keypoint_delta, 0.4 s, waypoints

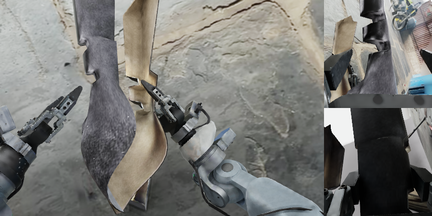R -50 1111 394, -70 -22 68, -37 93 -7, 58. L -162 870 299, 53 22 82, 49 -86 -9, 92. Camera 1428, 0 95 30, 100 0 0

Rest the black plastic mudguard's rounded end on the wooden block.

R517506501466574493512501498 L458498473505496500495511499
